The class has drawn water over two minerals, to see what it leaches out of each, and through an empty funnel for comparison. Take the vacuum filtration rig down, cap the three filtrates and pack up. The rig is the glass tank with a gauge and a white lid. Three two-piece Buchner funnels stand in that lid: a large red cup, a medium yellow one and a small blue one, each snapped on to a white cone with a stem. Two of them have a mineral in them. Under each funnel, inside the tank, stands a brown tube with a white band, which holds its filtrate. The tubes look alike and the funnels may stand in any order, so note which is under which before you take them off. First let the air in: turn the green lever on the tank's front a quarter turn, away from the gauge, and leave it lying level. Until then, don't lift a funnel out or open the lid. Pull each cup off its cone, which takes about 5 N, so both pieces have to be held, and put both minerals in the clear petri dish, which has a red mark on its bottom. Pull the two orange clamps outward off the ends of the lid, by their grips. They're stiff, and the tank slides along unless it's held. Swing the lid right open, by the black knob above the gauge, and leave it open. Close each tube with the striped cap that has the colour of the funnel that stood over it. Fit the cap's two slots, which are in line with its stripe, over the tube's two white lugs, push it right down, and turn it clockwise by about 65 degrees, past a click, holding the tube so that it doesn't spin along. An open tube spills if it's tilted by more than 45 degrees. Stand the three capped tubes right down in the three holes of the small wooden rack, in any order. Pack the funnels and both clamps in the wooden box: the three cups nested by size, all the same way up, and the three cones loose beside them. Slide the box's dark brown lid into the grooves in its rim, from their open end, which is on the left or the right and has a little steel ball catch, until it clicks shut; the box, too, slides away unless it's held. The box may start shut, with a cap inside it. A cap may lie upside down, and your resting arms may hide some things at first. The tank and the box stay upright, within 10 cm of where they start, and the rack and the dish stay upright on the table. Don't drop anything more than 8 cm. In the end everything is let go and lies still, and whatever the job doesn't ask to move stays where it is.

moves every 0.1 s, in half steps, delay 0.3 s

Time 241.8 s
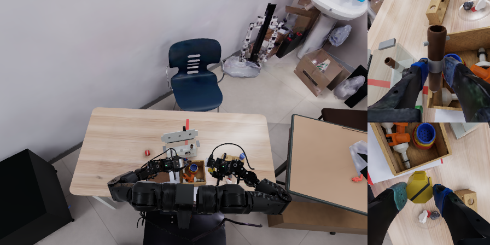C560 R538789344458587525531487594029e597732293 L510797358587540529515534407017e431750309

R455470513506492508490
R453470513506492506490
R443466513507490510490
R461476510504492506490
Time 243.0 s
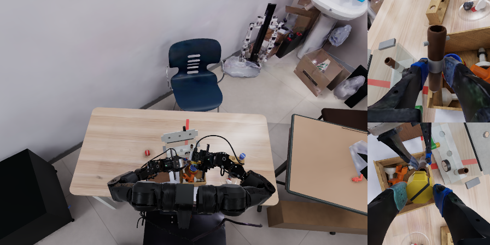C560 R515776351445579528520480596029e588744306 L510797358587540529515534407017e431750309

R490510503
R494510500
R496508500
R496506498
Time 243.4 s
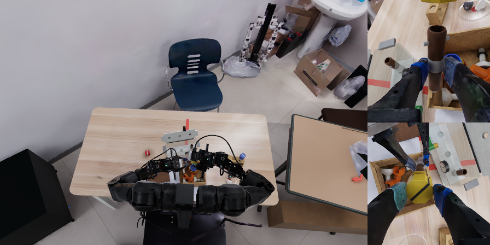C560 R515778352446579529520479596029e588745307 L510797358587540529515534407017e431750309

R496504498
R498504498
R498502498
R498502496
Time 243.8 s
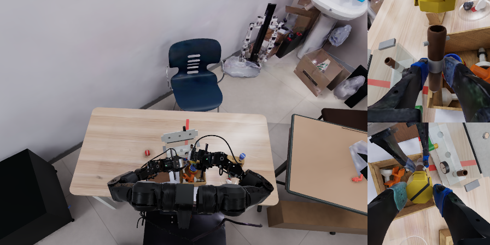C560 R514779353446579529520479596029e587745307 L510797358587540529515534407017e431750309

R498502496
R498502496
hold
hold
hold
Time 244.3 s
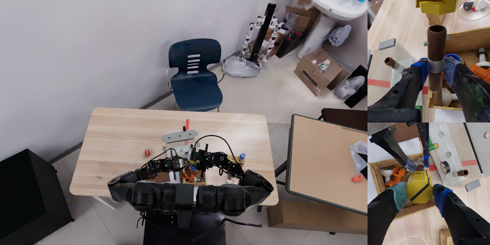C560 R514779353445579529520479596029e587745307 L510797358587540529515534407017e431750309

R496502500502498500490
R496506502
R494512502502496500490
R494516502502494498490
R494512500
R496510502
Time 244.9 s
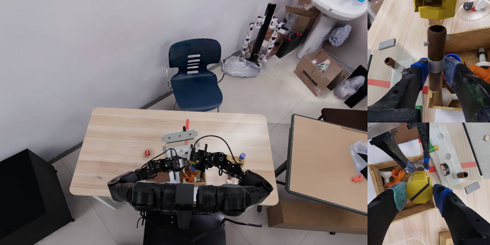C560 R513780353445578529520478596029e587746307 L510797358587540529515534407017e431750309

R496512504e501494510
R496514504e501494510
R498508506
R498506504
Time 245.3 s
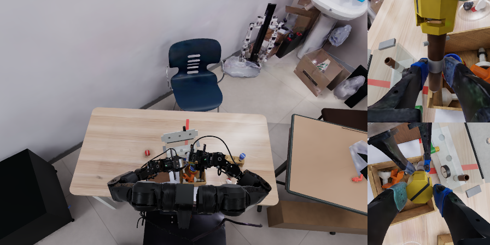C560 R512782353444578528517478596029e586747307 L510797358587541529515534407017e431750309

R496508504
R498506502
R500502502
hold
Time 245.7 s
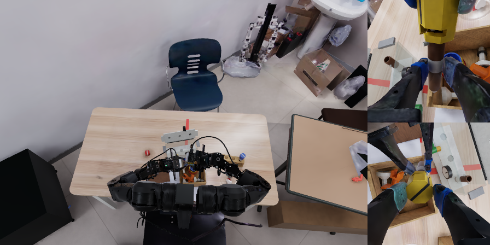C560 R511784354445579528517477596029e585747308 L510797358587541529515534407017e431750309

hold
R498502502
R496506504
R494510504
R494512504
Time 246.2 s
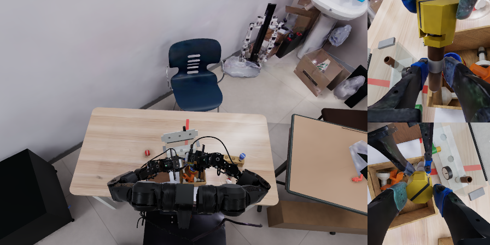C560 R511785354445578528517478596029e585747309 L510797358587541529515534407017e431750309

R494510504
R494510502
R494508502
R496504502494512504490e500498504 L500500500504492498490
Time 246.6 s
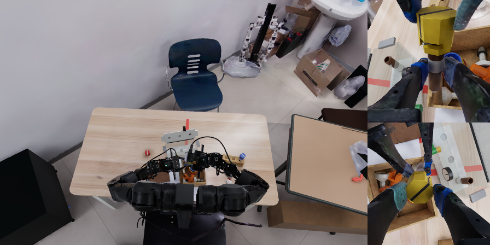C560 R510787355445579528517477596029e584748309 L510797358587541529515534407017e431750309

R500502502488526507490e502500498 L502498502508482494490
R502502498484530509490 L504498496510476491490
R502502498486530507490 L506498494510476491490
R502502496484530507490 L506496496512476491490
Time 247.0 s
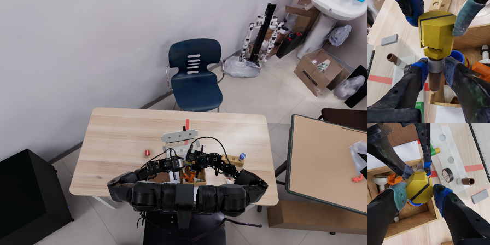C560 R509788356445578530524480595029e583749309 L509797359585540534519536409017e430750308

R502502498484530509490 L506496496512478491490
R502502498484530509490 L508496496512478491490
R502502498484530507490 L508496496512478491490
R502502498486530507490 L506494496512476491490
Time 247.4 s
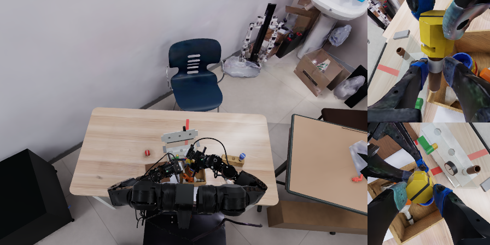C560 R509788356447578534545492589029e583750308 L508798359579533552537541417017e431752303

R502502496486530509490 L506496496514478491490
R502502494484530509490 L508496496514478491490
R502502496484530509490 L508496496512478491490
R500502496490518505490 L506496496508488494490
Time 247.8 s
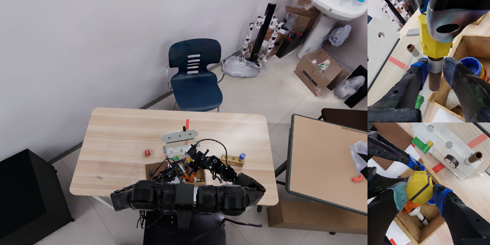C560 R509788357450578538563503577029e581752306 L508797360570524567554545428017e434756298

R500502496494506502490 L508496494
L504492498
L506492500
L506492500
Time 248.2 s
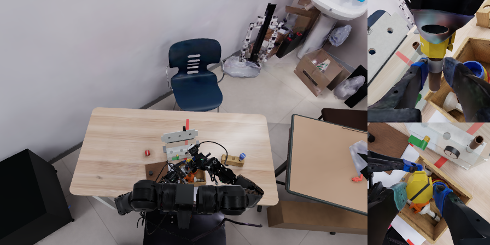C560 R510789356453579539574511566029e580754304 L508798359562519576563545437017e438759295

L506492500
L506494498
L506494498
L506494498
L504494498
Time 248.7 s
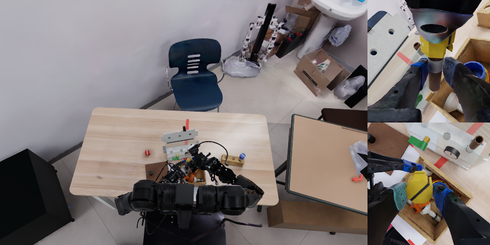C560 R510788357453579539574512566029e579754304 L508798359562518577564546438017e438759295

L504494498
L504494500
L504494500
L504496500
L502496500
L502496498
L502498498
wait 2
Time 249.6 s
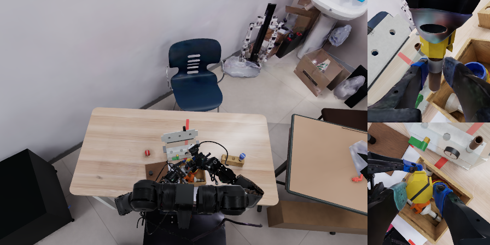C560 R510788357452579540575512566029e579754304 L508797360561517577564546439017e438759294

L502500500500500500520
L502500500500500500520
L496510500496498502514
R504504498 L490510503
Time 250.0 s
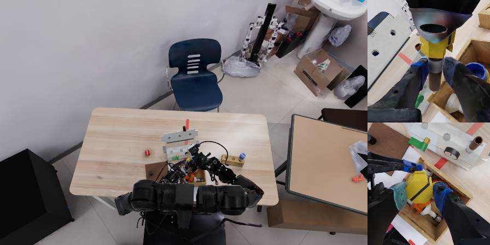C560 R510788357452578540575513565029e579754304 L509796360562516577564547439019e438759294

R504502498 L490510505
L490510505
L492510502
L488506493
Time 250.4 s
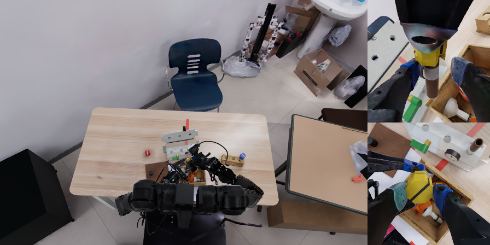C560 R509787357452578540575513565029e579754304 L510795359563515576564546438035e438759294

L481502485
R508496506500502498490 L472500473494498502500
R517496509498504496490 L468498468492498502500
R541490516494510492490 L479500491482498505490
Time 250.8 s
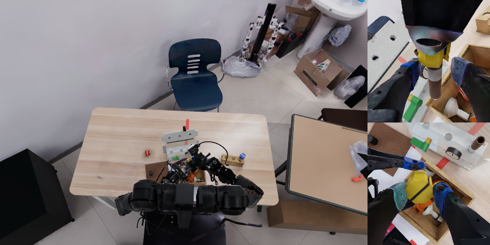C560 R509788356452578539575513565029e579754304 L509795358563515576564546438035e438758294

R562482527491518490490 L489504517474498507490
R554482527494516492490 L497494524482500505494e496498506
R549480525494514494490 L502494532484500505500e503502510
R562482527489518491490 L504502536478498505500
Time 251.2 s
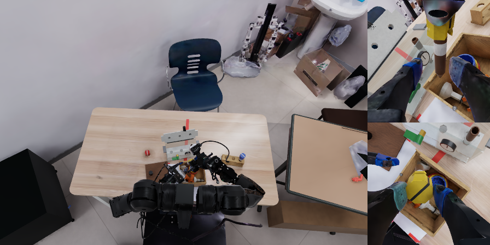C560 R515788357457582537578513562029e581753304 L505796355562524575562542434029e433755292

R574480534489522489490 L510500539476498505500
R547484523496514492490 L508492532486498503500
R549488521494514492490 L508492532486500503500
R561492523489518491490 L508502534476500505500
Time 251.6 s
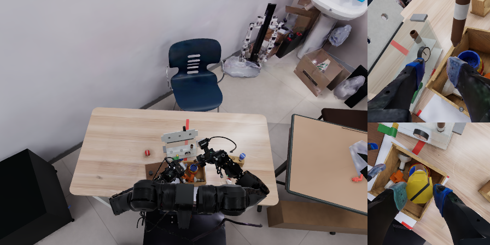C560 R526785361466587535585512552029e584749306 L505797360560539570560535428026e433755295

R576490534489522489490 L511496545476498505500
R547490523494514494490e517470515 L508494532488498503500
R547496521494514494490e517468515 L506498530486498503500
R561504525489516491490 L506508532476500505500
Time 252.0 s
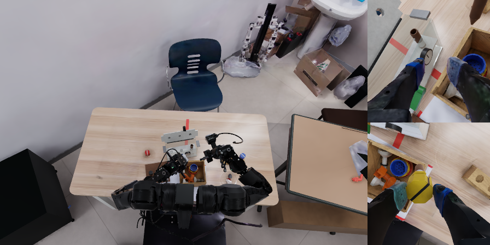C560 R537784365475592532590510542029e586746308 L507797366559550563559527424026e435756301

R576504530487522487490 L507498546476498505500
R549500521494514492490 L504496534486498505500
R547504519494512492490 L506498534484498505500
R555508521491514490490e507476518 L508504532476500505500
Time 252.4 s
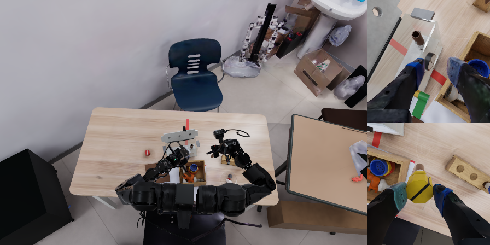C560 R549784370484595528595507531029e589741310 L509797372557560556558519421026e439757308

R559506523491516490490e507472520 L508496542480498505500
R541502518494512494490 L504496532486498505500
R529508514496508496490 L505504526484498503500
R523516511496506496490 L507510526484498503500
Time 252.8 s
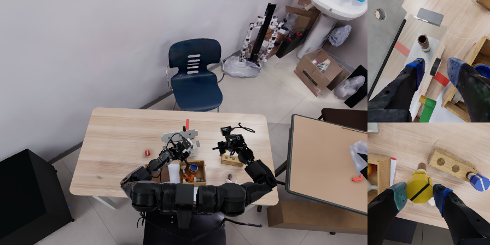C560 R559786373492597522598503521029e589739313 L510797378554570548558511419026e444757315

R519518509498506498490 L508508528486498503500
R515512509498504498490e503486510 L505504522486500503500
R508506508e506482508 L501502514492500502500
R506504506 L503504510496498500500
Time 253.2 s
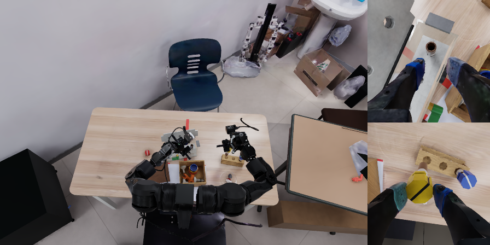C560 R565788375497598519599501515029e589737315 L511798383551575541558504419026e449756322

R504508506 L502510504494500500500
R502510504 L504510504
R502512502 L504508506
R500512500 L502506504
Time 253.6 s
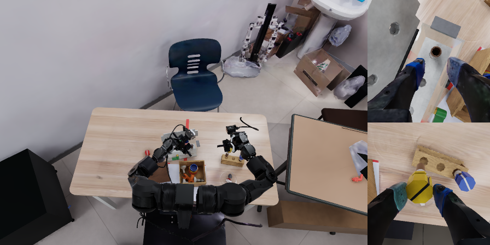C560 R566791376498598518599500514029e589736316 L512799386550578537558501419026e451755325

R498510500
R496506500
R498504500e504492502
Re504490502
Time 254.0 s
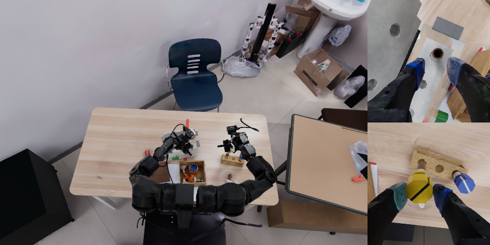C560 R567792376498598518599500513029e589736316 L512800387550579536559500419026e453755326

R502498504
R504494508
R502494506
R500496504
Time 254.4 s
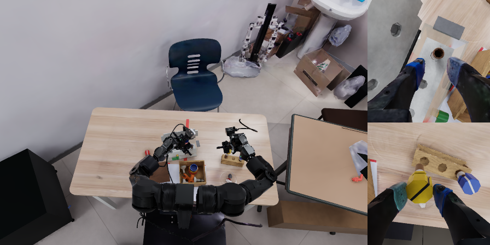C560 R566794375498599517599500515029e589735316 L512800387550579536559500419026e453755326

R500498504
hold
hold
hold
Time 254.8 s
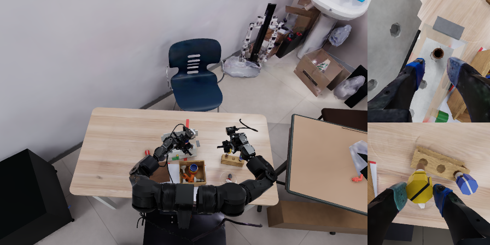C560 R567794376498598518599500514029e589735316 L512800387550579536559500419026e453755326

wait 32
L504512498
R502502500 L506524496
R502504500 L510538495
R502506498496500500490 L510548499
R502512498 L508540502
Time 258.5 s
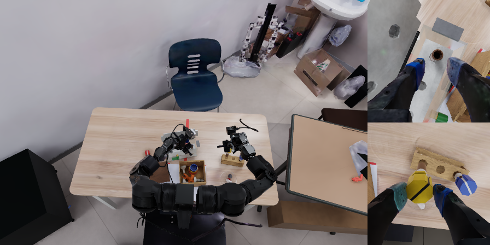C560 R567793376498598518599500514029e589735316 L513801387551578536559499419026e453755326

R500516498 L506528502
R498522498 L502522496496502506500
R498528496 L499518490496502506500
R498540492 L497516488496502504481
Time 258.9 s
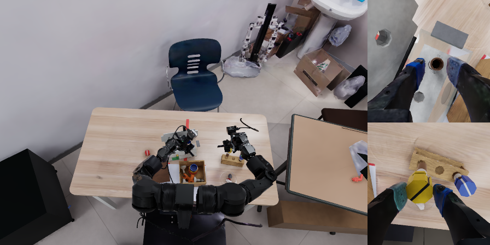C560 R567794377498598517599500513029e589735317 L516806388552577538559499420025e457756327

R500546494 L495516488496502504481
R500546494 L496512492496500504491
R500542494 L494512492498500504491
R500532494 L494512492498500504491
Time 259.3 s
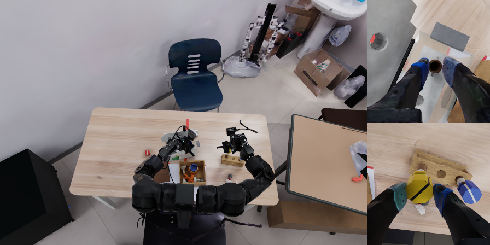C560 R567799377497598518599500513029e588737317 L517807389552577537559499419016e458756327

R500524494 L494512492
R500514496 L496504492
R500508494 L496496494
R500504494 L498488494
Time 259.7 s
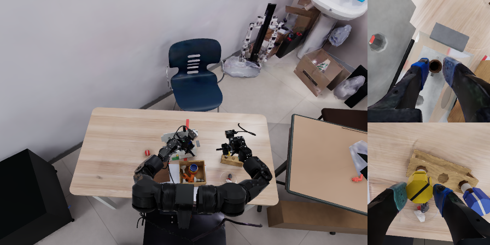C560 R567806377497598517599500513029e586739318 L517807388551577537559500419016e458756327

R500504494 L502484498
R500506496 L500480502
R498506496 L500476506
R498504496 L500478508
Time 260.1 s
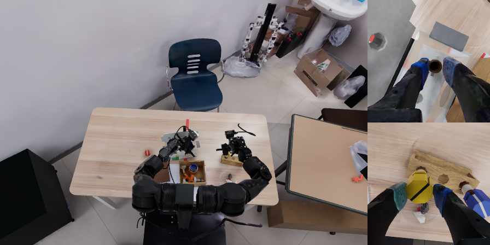C560 R567806377497598517599500513029e586740318 L517807387550579536559500419016e458756327

L501476510
L503472510
L503474512
L503478512
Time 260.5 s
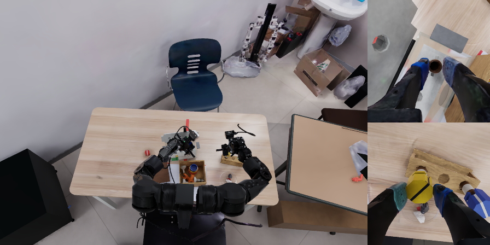C560 R567807376497599517599500513029e586740318 L517805386549580534558500418016e458756327

L503482512
L503482512
L503482512
L503482512
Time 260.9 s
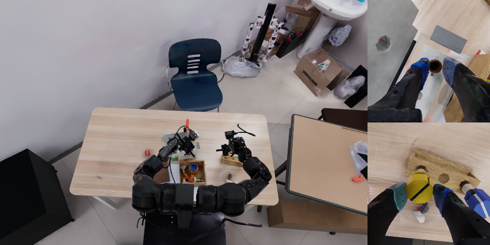C560 R567807376498599517599500513029e586740317 L517804386549580534558500418016e457756327

L503484510
L502488508
L500492506
L500494506
L500494506
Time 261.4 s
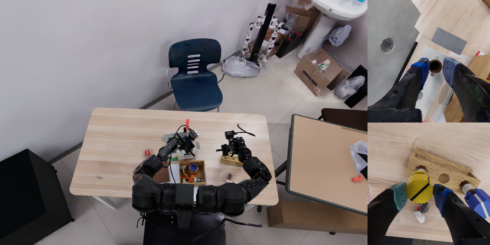C560 R567807376498599517599500513029e586740317 L517803386550580534558499418016e457756327

L502496504
L502498502
L500498502
L502500500
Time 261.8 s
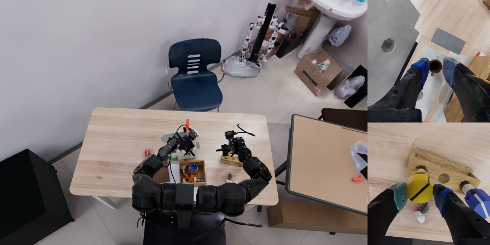C560 R567807376497599517599500513029e586740317 L516803387550579535558499419016e457756327

R500500500500500500514 L502486500
R500500500500500500513 L502472500
R500500500500500500509 L502448500
L500434500
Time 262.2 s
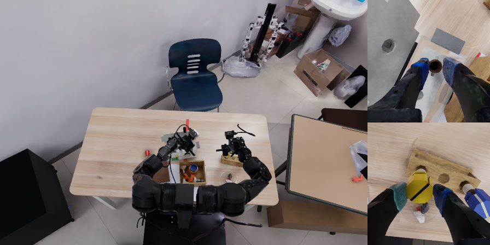C560 R567807376498599517599500513030e586740317 L517802387550579535558500419016e457755327

L500446498
R502492500 L500448496
R502484498 L498444492
R500480498 L500440498
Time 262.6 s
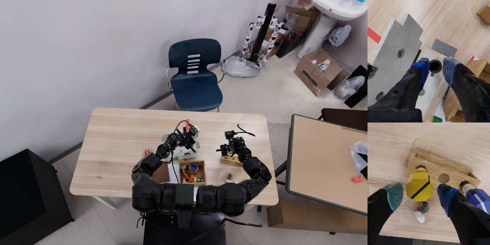C560 R567807376498599517599500514041e586740317 L517791388551578537559500419016e456754329

R502460496 L499444484500502496490
R502440496 L496448468502502494490
R500434500506500502500 L493476444505504486490
R496442496508498502500 L492506424507504480490
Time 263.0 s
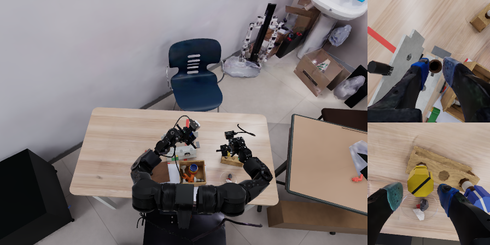C560 R567805375498599516599500514041e587739317 L517779388551577537559500419016e454752331

R494458492506496502500 L488528427501504484490
R486474493510494501495 L490536430503504486490
R481484489516492501495 L490540432509502481490
R477490485518488503500 L488554423507504482490
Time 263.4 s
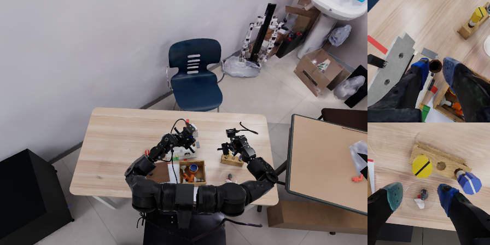C560 R567795374497598518599500515041e590735314 L517773379561568541558498418016e447754324

R475494481518486503500 L488560423505504482490
R473496481522486503500 L488562427505504482490
R475500481520488501500 L490560434501504486490e484500425
R471502478524484501500 L491556444499504490490e493500442
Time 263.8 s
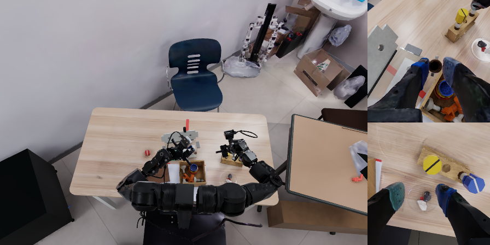C560 R563792372494596529598499522036e593734309 L516778368571553546556496418016e440757309

R463502476530480502500 L492548456500502492490
R458504468528478502500 L494536470
R458506468528480502500 L495526480494502504490
R460504470530480504500 L499514488
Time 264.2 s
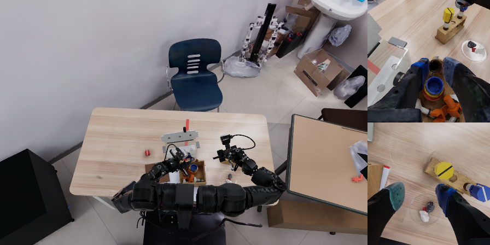C560 R557791369489588546595495531036e596732303 L515784358578540548554494416016e436757297

R460506466528478504500 L499512490
R462506468528480502500 L499514490
R460506470528480502500 L499514490
R460506468528480502500 L499510490
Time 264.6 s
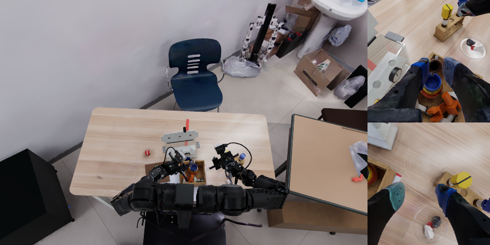C560 R548791365479575563589489544036e597731298 L514787357578539548555493417016e435757294

R458506470528480502500 L500508494
R460506470528480502500 L500504496
R464508472530482502500e489530477
R464510472530482502500e484534473
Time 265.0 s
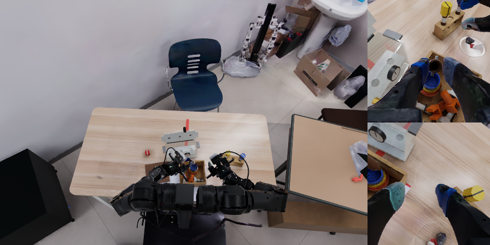C560 R540791359468559574582479553036e597732295 L514788356578540547554493416016e435757294

R464510472528482502500
R471508478528484502500
R475508481524486501500
R479510483516488499500
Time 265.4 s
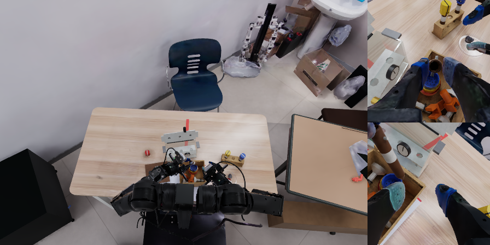C560 R531791353455540580575468559036e595738291 L514788356578541547554493416016e435757294

R484506493514492499500e485522483
R486506499512494499500e485522481
R488506503508496502500
R490506503506496500500
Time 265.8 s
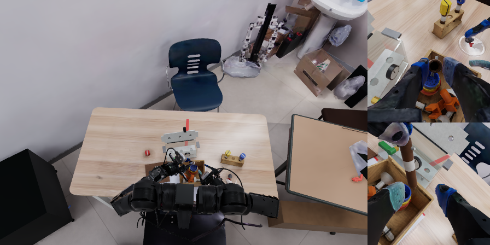C560 R525791350446526580569459560036e592742290 L514788356578541547554493416016e435757294

R494504502
R494502506504498500500
R493502510e487514491
R493502512e487514489
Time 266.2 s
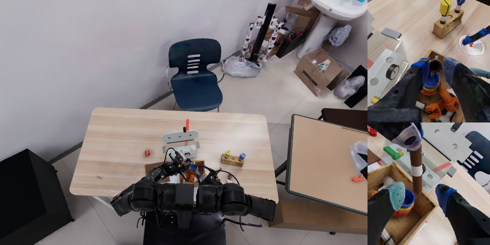C560 R522792349443522579567456560036e589746288 L514788356578541547554493416016e435757294

R500502508
R504506502
R504504502
R504504502
